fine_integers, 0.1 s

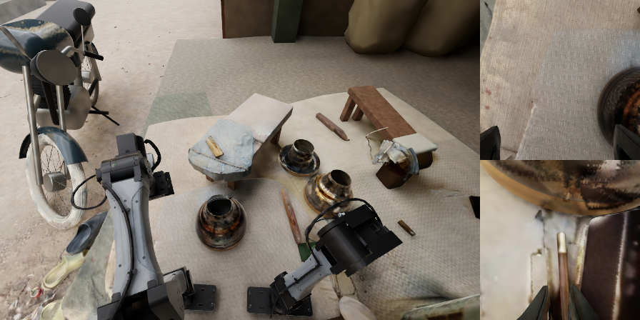R 240 -396 -7, 64 5 -77, 9 -100 1, 15. L 220 247 266, 37 20 -91, 40 -91 -3, 79. Camera -120 -28 802, 67 3 -74, 5 -100 1
24001,-39565,-735,-29335,-1346,-10598,1542,21966,24747,26570,-28960,-6020,-6259,7909

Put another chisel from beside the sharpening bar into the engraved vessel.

23946,-39435,-1662,-29327,-1320,-10494,1576,21957,24746,26568,-28966,-6002,-6243,7977
